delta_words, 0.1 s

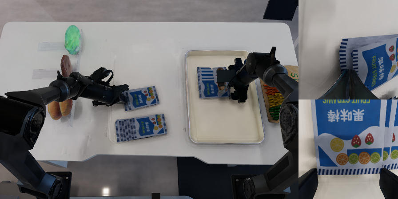R 285 829 370, -6 99 11, 0 -11 99, 72. L -103 838 328, 56 82 11, 80 -57 16, 0. Camera 857, -1 93 36, 100 1 0

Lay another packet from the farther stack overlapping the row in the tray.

R right 0 close 6 L down 2 near 2 tipnear 1 cw 1 tipleft 1
